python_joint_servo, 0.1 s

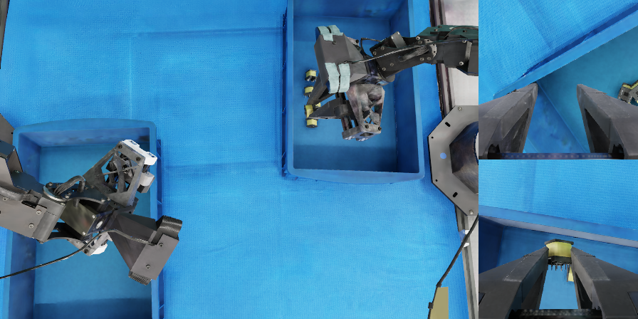R joints -22 -15 48 40 34 -59, 62 -137 138, -15 56 -81, 99 15 -7, 14. L joints -24 -5 29 22 59 -1, -74 132 154, 24 -27 -93, -79 50 -35, 30. Camera -163 9 802, 21 -4 -98, 0 -100 4
right.servo_j([-0.392, -0.256, 0.836, 0.705, 0.585, -1.038])
right.gripper.move(0.014)
left.servo_j([-0.419, -0.092, 0.509, 0.383, 1.026, -0.013])
left.gripper.move(0.030)

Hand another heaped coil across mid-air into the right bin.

right.servo_j([-0.368, -0.237, 0.874, 0.508, 0.560, -0.841])
right.gripper.move(0.000)
left.servo_j([-0.404, -0.076, 0.537, 0.270, 1.024, 0.001])
